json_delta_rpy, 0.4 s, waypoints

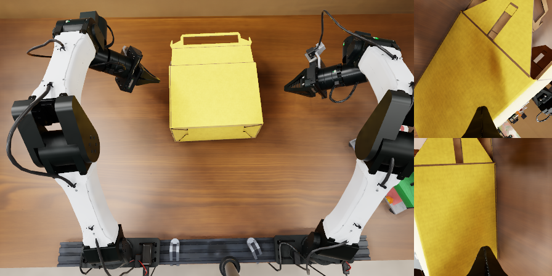R 430 -211 100, 9 78 -62, -5 -62 -78, 0. L 448 162 128, 3 -73 -69, 62 -53 59, 0. Camera 61 29 791, 31 -1 -95, -2 -100 0

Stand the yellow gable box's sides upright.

{"right": {"position": {"x": 12.3, "y": 33.8, "z": -2.1}, "rotation": {"roll": 8.9, "pitch": 9.7, "yaw": -4.1}}, "left": {"position": {"x": -4.9, "y": 1.7, "z": -33.2}, "rotation": {"roll": 1.0, "pitch": 2.1, "yaw": 0.9}}}
